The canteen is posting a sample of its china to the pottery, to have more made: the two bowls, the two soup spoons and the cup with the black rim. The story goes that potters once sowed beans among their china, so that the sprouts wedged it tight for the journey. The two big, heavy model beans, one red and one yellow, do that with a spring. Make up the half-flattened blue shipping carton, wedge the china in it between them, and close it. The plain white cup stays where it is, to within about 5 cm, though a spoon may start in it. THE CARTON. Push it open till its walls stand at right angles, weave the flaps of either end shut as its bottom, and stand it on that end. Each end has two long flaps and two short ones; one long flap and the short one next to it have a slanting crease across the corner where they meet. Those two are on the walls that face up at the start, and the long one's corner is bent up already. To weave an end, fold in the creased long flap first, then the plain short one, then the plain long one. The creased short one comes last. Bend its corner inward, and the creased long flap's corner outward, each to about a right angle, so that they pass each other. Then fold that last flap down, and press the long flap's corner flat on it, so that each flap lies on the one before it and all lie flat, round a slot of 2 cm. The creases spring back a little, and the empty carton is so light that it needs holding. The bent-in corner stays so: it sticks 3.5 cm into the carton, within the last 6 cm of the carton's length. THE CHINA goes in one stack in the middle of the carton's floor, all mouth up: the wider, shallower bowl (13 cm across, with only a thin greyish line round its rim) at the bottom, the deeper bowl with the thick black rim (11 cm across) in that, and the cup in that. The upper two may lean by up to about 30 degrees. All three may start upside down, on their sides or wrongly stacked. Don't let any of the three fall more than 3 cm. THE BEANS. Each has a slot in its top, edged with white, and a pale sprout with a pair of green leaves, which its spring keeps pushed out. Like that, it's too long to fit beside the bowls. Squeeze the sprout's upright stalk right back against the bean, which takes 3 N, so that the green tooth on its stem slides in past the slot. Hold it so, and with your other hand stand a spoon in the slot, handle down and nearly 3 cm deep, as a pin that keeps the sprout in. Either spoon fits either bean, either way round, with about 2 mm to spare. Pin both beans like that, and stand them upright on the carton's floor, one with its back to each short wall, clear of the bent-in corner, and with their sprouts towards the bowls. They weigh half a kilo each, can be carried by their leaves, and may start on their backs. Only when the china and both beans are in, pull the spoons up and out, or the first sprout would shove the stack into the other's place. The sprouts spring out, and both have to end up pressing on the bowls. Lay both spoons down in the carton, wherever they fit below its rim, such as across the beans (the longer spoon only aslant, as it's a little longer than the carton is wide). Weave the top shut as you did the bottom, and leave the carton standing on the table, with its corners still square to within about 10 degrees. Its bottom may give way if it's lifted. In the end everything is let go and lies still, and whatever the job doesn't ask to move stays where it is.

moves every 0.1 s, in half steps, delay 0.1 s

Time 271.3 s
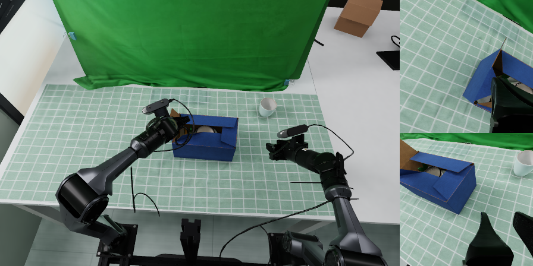C559 R570690352465567565592514535039 L478689373505581558594477524000

L467484515504554501500
L469492521509552503500
L472496524515550506500
L477506528518548509500
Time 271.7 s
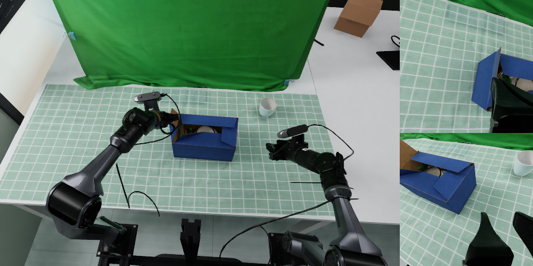C559 R570690352465567565592514535039 L473687377521580557597478496000

L479514533520546510500
L488544538517544513500
L495572543512542515500
L500562528505528510500
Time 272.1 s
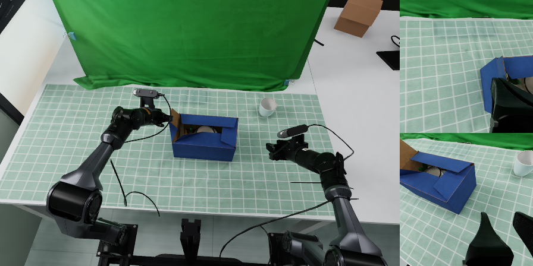C559 R570690352465567565592514535039 L471692384531576557594485469000

L498538510500514504500
L497514501
L494506498
L494506498
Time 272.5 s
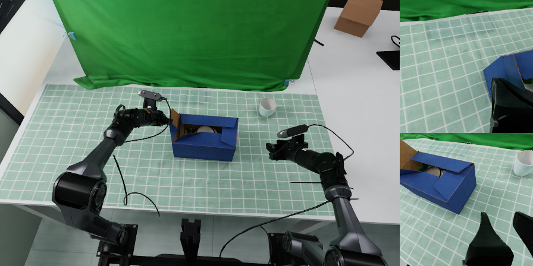C559 R570690352465567565592514535039 L471696386534576556592487462000

L494508498
L495508496
L495506496
L495508496
L495508496
L495508496
L495508496
L495508496
L496504499
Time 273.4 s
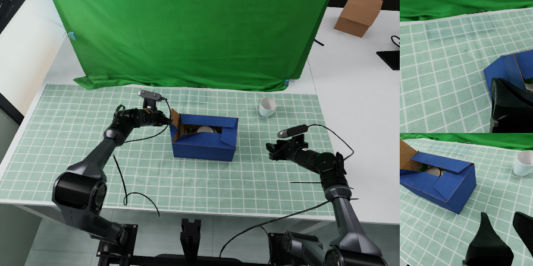C559 R570690352465567565592514535039 L471697385533576556592487463000

hold
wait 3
L516502508500502500500
L534504517
L550494514
